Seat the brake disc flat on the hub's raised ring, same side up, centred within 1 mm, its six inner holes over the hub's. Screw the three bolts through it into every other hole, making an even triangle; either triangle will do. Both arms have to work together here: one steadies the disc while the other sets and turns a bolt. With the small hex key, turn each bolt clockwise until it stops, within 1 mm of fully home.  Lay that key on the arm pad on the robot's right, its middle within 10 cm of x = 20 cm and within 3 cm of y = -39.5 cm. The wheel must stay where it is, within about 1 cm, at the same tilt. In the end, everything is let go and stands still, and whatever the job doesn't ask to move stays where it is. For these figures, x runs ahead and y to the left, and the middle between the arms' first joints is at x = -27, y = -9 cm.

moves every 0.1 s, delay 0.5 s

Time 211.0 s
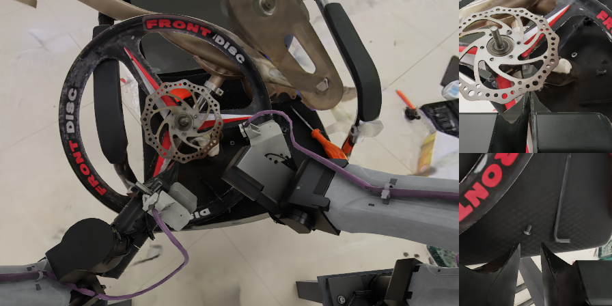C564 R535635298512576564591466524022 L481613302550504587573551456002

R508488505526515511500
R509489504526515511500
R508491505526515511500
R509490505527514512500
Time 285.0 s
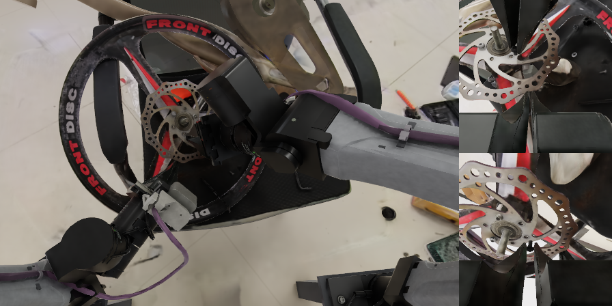C564 R489608311461578549528561425008 L481613303550504587573551456002

R500497502
R500498501
R501498502
R501498501
R501498501
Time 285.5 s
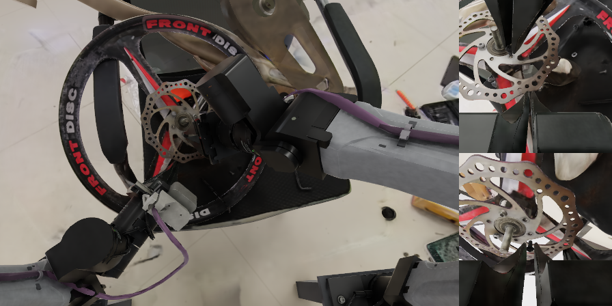C564 R488607312459577549527562426008 L481613303550504587573551456002

R501498501
R501498501
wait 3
R499501501
R499504502499500499493
R498505503
R498507504
R499510501498500497493
R500511500497499497493
R500510499498499498493
R500510499498499498493
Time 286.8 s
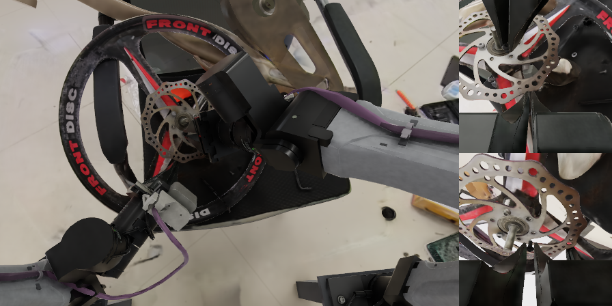C564 R487605313458576550526563426008 L481613303550504587573551456002

R501511498498499497493
R501509498498500498493
R501506498
R500503499
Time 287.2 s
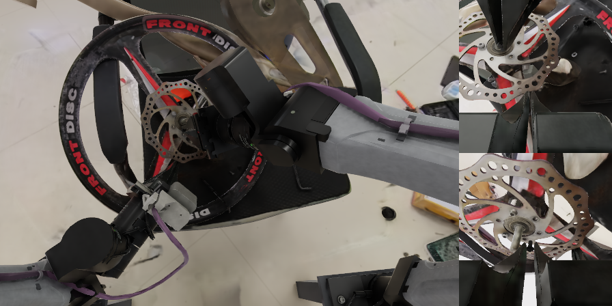C564 R487605314458576550525562426008 L481613303550504587573551456002

R501503499
R501503499
R501502499
R501502499
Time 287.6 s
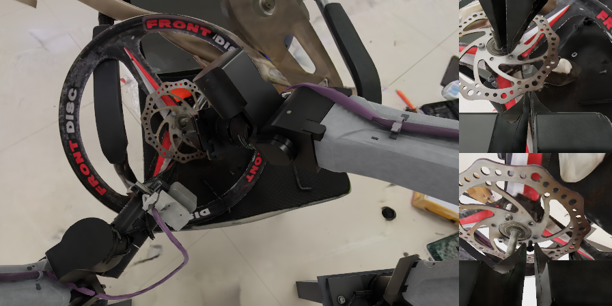C564 R487607314459577549526561425008 L481613303550504587573551456002

R501502499
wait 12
R501503499
R501505499
R501504499
R500502500
hold
hold
R498500499500499500493
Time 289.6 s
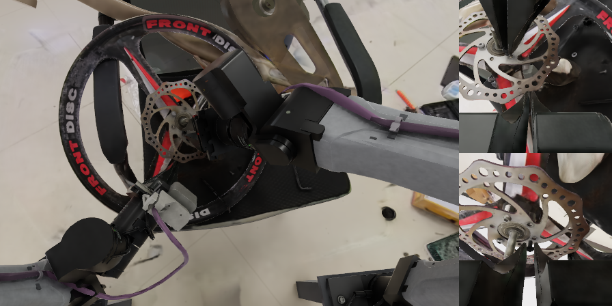C564 R487608313460578548527560425008 L481613303550504587573551456002

R496500498
R496500498
R497500499
R497499500
R497499499
R497498499
R498499500
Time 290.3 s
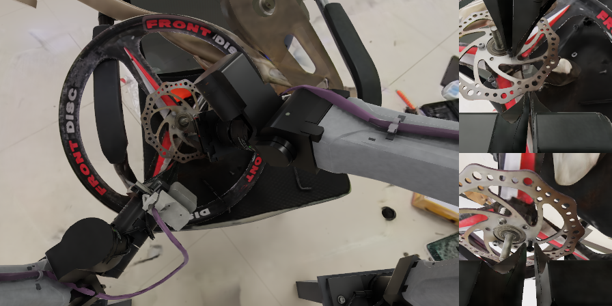C564 R487609313460578548527560425008 L481613303550504587573551456002

R498498501
R498499501
R499499501
R500500500
hold
hold
hold
R500500500
R500499500
hold
hold
hold
hold
R499500501
R498501501
R498501501
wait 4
R498499501
R498499501
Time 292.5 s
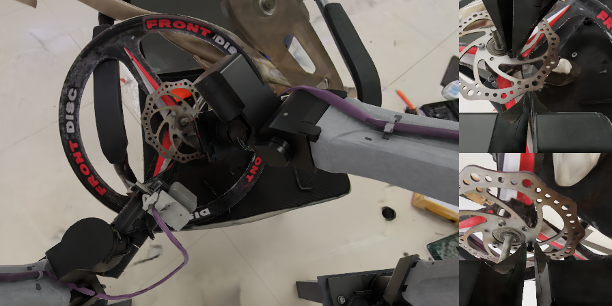C564 R487609313460578548527560425008 L481613303550504587573551456002

R498499501
hold
R499498500
R499497499
R499497499
R499497499
R499497500
R500497500
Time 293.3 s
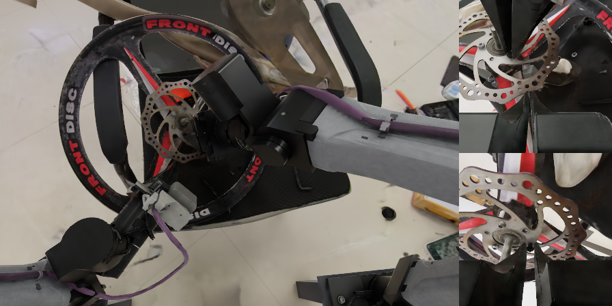C564 R487610314460578548527560424008 L481613303550504587573551456002

R500497500
R499498500
R499498500
R500498500
R500498500
R500498500
R499498500
R500498500
R500498500
R499498500
R500498500
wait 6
R500499501
R501500503
R501500503
R501500503
R501500503
R501500503
hold
hold
R500501502500501500493
R500502502
R500502502
R500502502
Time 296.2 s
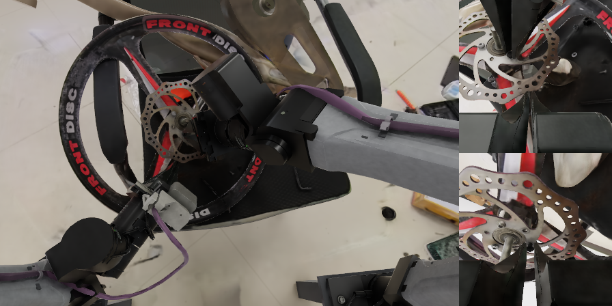C564 R487610314461578548527560425008 L481613303550504587573551456002

R500502502
R500502502
R500502502
R500502501
R500502501
R500502501
R500502501
R500502501
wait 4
R500500500500500500514 L500500499
R500500500500500500511
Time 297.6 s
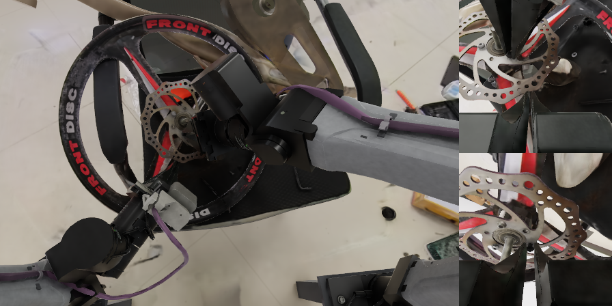C564 R487610314460578548527560425008 L481613303550504587573551456002

R500500500500500500509
R502501500
R502501500
R502501500
R502501500
hold
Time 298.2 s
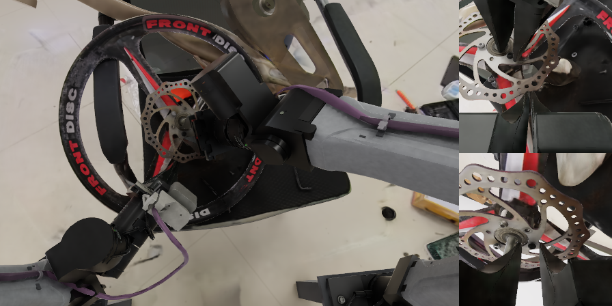C564 R486609314459578548527560425019 L481613303550504587573551456002

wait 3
R500499500
R500497500
R500496500501500501500
R499496500
R503495494503495498500 L499501496
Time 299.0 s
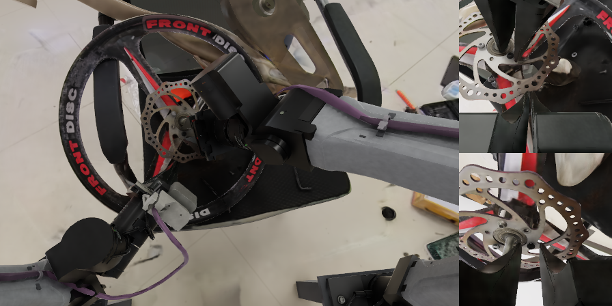C564 R486610314460578548527560425019 L481613303550504587573551456002

R506494487505490495500 L498501492
R509494483507484492500 L497501489501499500500
R511493480509480491500 L497499487
R513494478510478490500 L496497487501497500500
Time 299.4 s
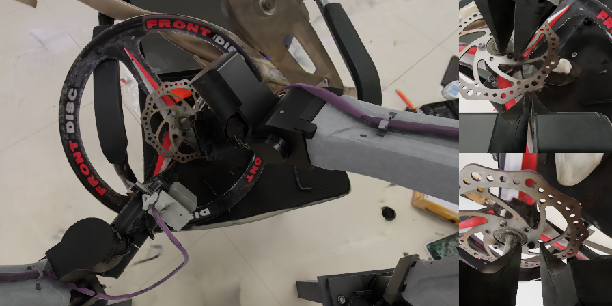C564 R486609314460578547527560424019 L481613303550504587573551456002

R515500475510477488500 L496495487501497500500
R516506473509476486500 L496492488501497500500
R517509473509476486500 L495494489500497501500
R516509474509475486500 L496494490
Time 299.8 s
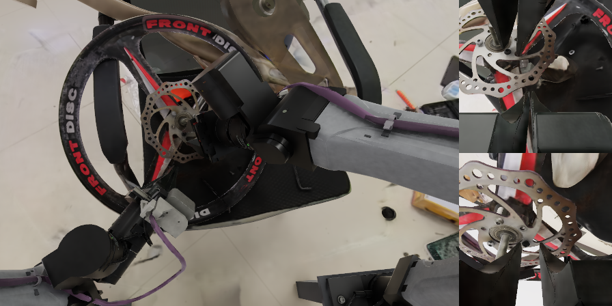C564 R488608312460579547538561430019 L481614299550503586573551455002

R516509473508475486500 L497493491
R515510472509475487500 L497495491
R515511472509475487500 L496496492
R515512472509475487500 L496497492
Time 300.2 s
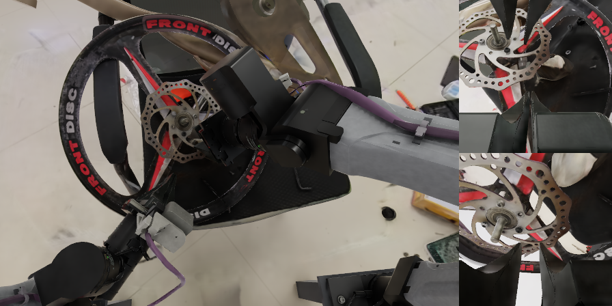C564 R491607308460578547556562445019 L481612295550503587573552456002

R514512474509475487500 L497498493
R515513474508475487500 L498499495
R516513475508475487500 L498501498
R516514475509475487500 L498502499
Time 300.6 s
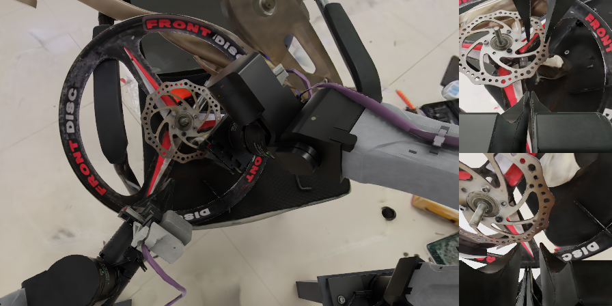C564 R495609303460580545573558464019 L481609292549502587574552457002

R516514475509474487500 L498502499
R516516475509474487500 L499502499
R516516477509475487500 L499502499
R516517478509475488500 L499502499
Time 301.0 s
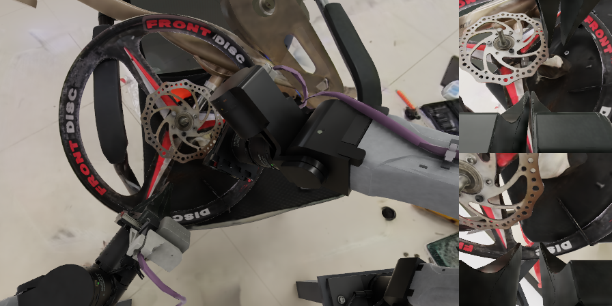C564 R498611299460581543585550486019 L480608290549502587574552457002

R515517480510476488500 L500502499
R515517480510476489500
R515517481510476489500
R516517482511476488500
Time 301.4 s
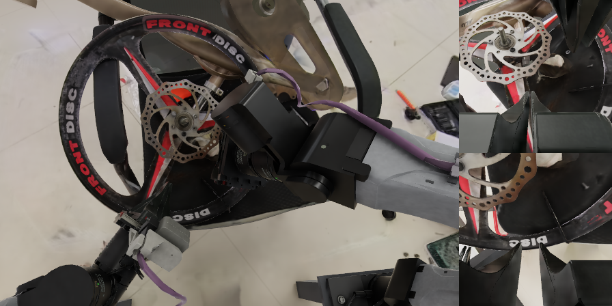C564 R501615294460582541591540510019 L480608290548502588574552458002

R515517483511476488500
R514519485510477489500
R512520488509480490500
R511519490508484491500
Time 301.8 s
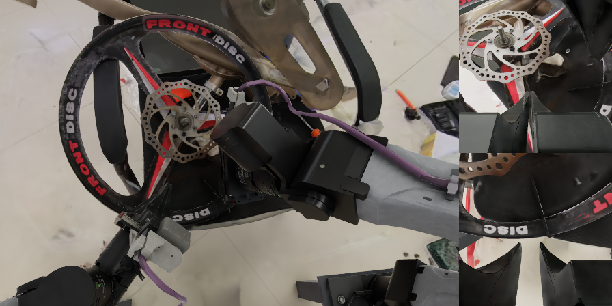C564 R505619289460583538590529533019 L480608290548503588574552458002

R509517493505489494500
R508517496503493495500
R507518497502496496500
R507520497501497495500
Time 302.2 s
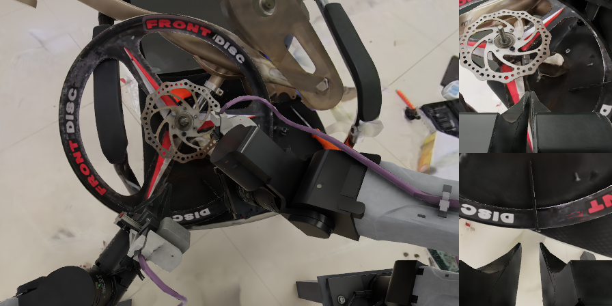C564 R507624286460584537583517553019 L480608290548503588574552458002

R508521498500498495500
R507520498500498496500
R507516496500498496500
R509514495499498496500
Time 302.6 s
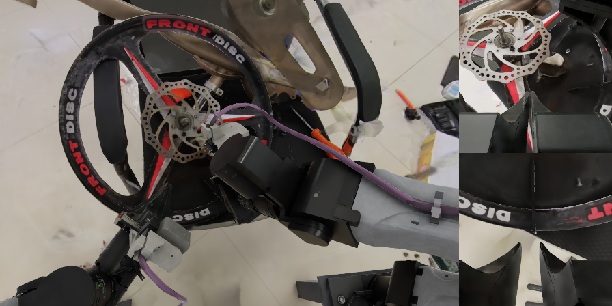C564 R506626286458583538579513560019 L480608290548503588574552458002

R510513494500498497500
R509512494500498497500
R510511494499499497500
R509510494499499497500
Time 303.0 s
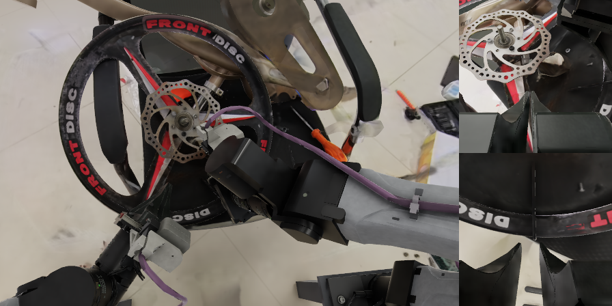C564 R505628286459583538579512561019 L480609290548503588574552458002

R507508495
R504505497
R502502499
hold
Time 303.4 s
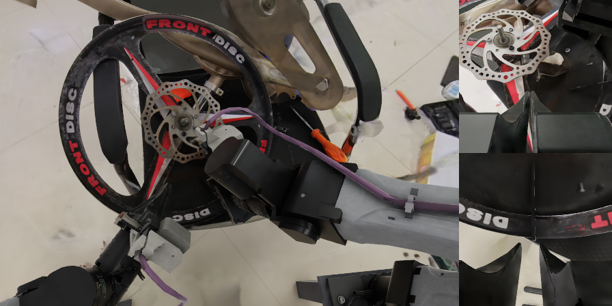C564 R506629286459583537578511561019 L480609290548503588574552458002

hold
hold
R497502500501499500500
R495506501501498499500
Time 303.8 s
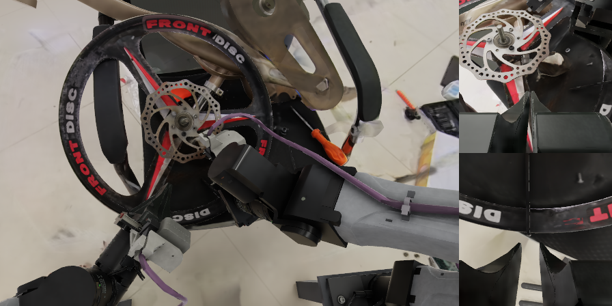C564 R508632285461585536578510561019 L480609290548503588574552458002

R497506501
R499508502
R498507503501500499500
R498507504
R499509504
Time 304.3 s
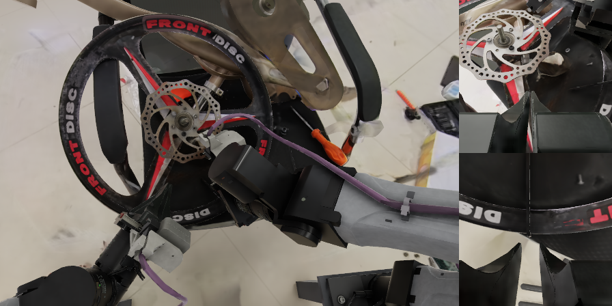C564 R507631286460584537578510562019 L480609290548503588574552458002

R499511503
R500511502
R501508501
R501505501
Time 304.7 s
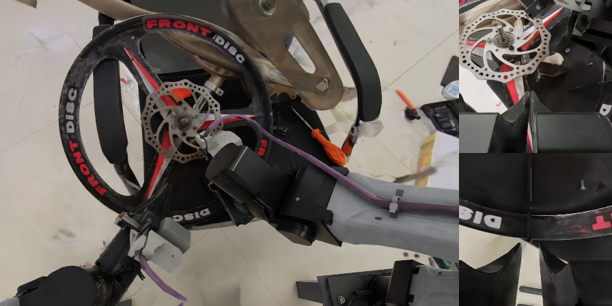C564 R506633287460583537577509563019 L480609290548503588574552458002

R501504501
R501504500
R501503500
R501503500
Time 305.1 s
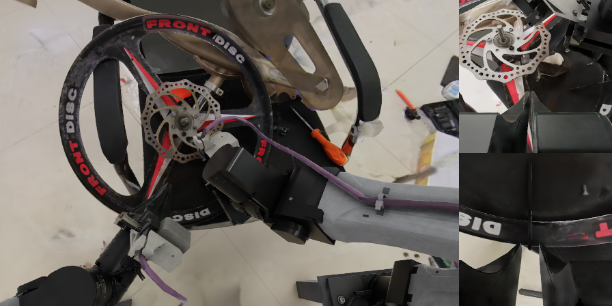C564 R505635287460584537577509563019 L480609290548503588574552458002

R501503501
R500502501
hold
hold
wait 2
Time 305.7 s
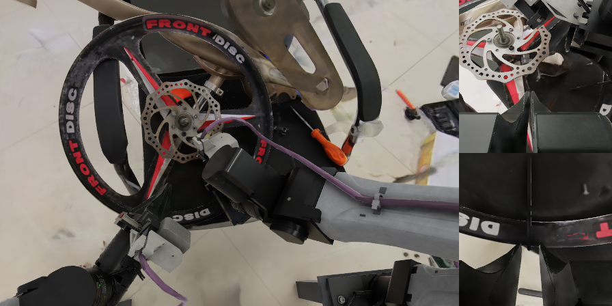C564 R505636287461584537577508563019 L480609290548503588574552458002

R499499501500501500481
R499499500500501500482
R499499500500500500494
hold
hold
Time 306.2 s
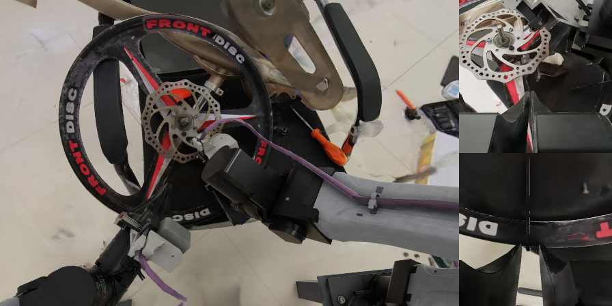C564 R505636287461584537577508563019 L480609290548503588574552458002

hold
hold
hold
hold
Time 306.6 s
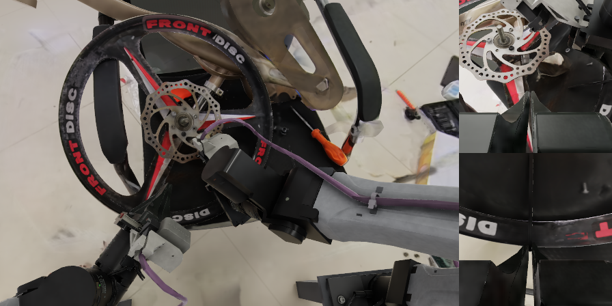C564 R505636287461584537577508563004 L480609290548503588574552458002

hold
hold
hold
hold
hold
R499499501
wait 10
R499496501501500501498 L500500500500500500518
R498492501501500502498 L500500500500500500518
R497489501502500503498 L500500500500500500510
R496487502502500504498
R502479495502500503498 L499493502502506503500
R508470489 L498487504504511506500
R512460485501499502498 L499479504507515506500
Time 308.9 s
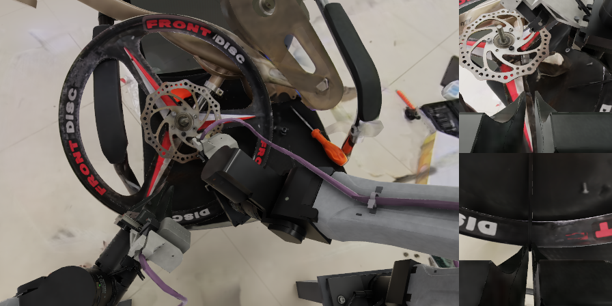C564 R505636287462585537577508563003 L480609290548503588574552458019

R512456483501498502498 L504479502508518506500
R509461484501498502498 L506484500507518507500
R505459491501493501498 L507484499507520508500
R503456497500489499498 L508479499507521508500
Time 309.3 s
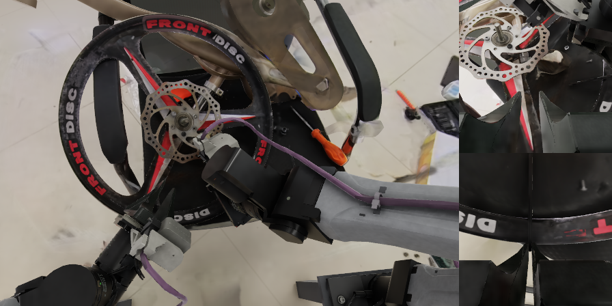C564 R508634286463585537578507563003 L479608291550505587571554456019

R499462500500488500498 L510476499508518505500
R496461503500484500498 L512470499510520504500
R499459505499481497498 L510472500509522506500
R494456509499478497498 L507470501510523507500
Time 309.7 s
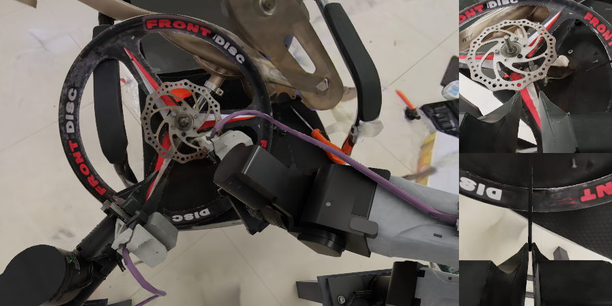C564 R513622281465587535576505565003 L477605293560506580561561449019

R489459512498477498498 L510467498511525506500
R491474509498481498498 L511471495510521505500
R491478509498482499498 L512475495510520504500
R491480509498483499498 L510477497509518504500
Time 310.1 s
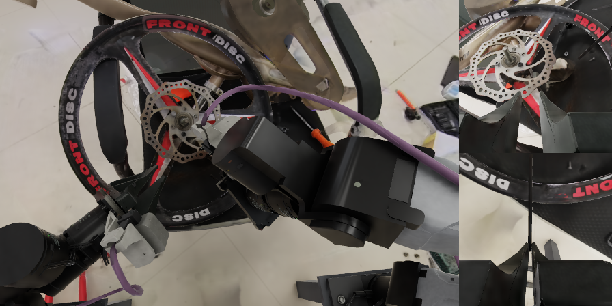C564 R513608282465589530567501574003 L477602294571509570548567443019

R490479510498485500498 L509480500508515504500
R491483508498487500498 L508483500507513504500
R495490503498490501498 L506486499506510503500
R496493502497492501498 L508489501505507501500
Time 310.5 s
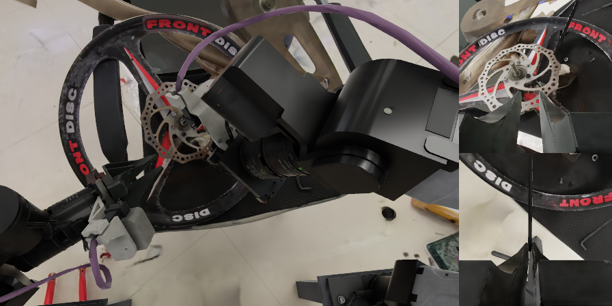C564 R510596287464590524553499585003 L479596295582510557533572439019

R498493501497493500498 L510491503504505500500
R496492503497493500498 L511492505503503500500
R496493502497494501498 L511490504504502500500
R497494502498494501498 L510488504504502500500
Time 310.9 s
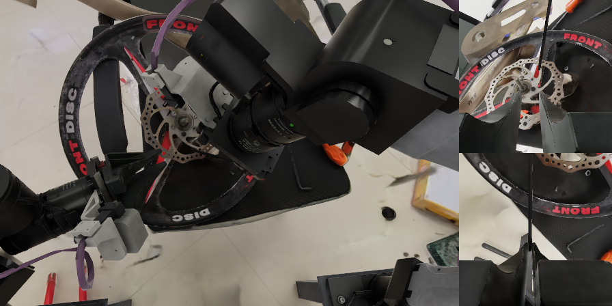C564 R507590291462590520543498590003 L481593295587512548523576439019

R498494501497494501498 L509489506504500500500
R498494501497495501498 L508490507504500499500
R498496500497496501498 L506490507504499499500
R499499498497497501498 L503491506503499500500
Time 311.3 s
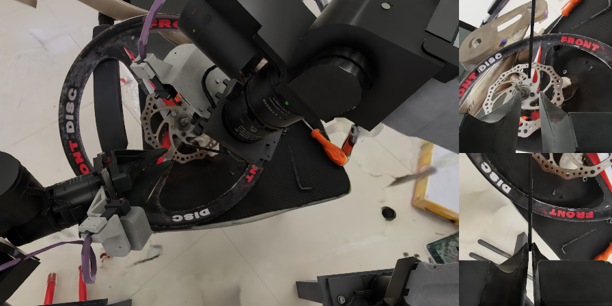C564 R506587293462591517538498592003 L484593296589512544520576438019

R500501496497497501498 L501490505503499500500
R501501496497498501498 L501490505503499500500
R501501496497498501498 L501491504
R501501496497499501498 L501492504
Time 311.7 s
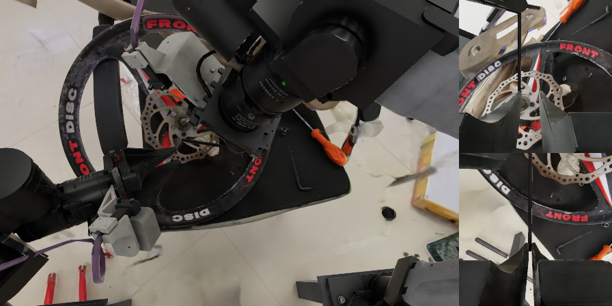C564 R505585295462591516535498594003 L486593296590512543519577439019

R501501497 L500494503
R501501497 L500497501
R501501498
R501501499
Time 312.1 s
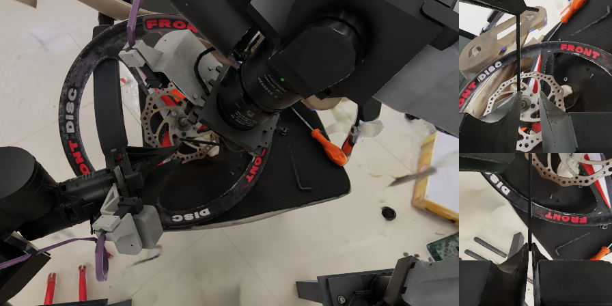C564 R505585295461591515534499594003 L487592297589511543520577439019

R502501499
R502501500
R502501500
hold
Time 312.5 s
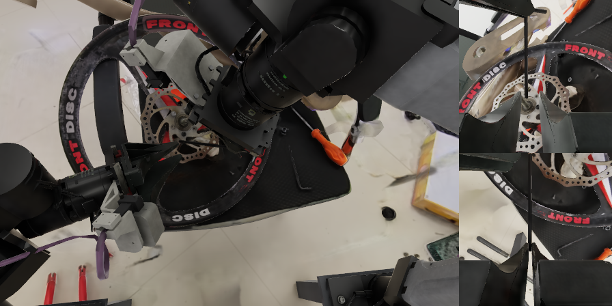C564 R504585294460591513533501594003 L487591297589511544520578440019

hold
hold
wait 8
L505500502
L510500504499500501500
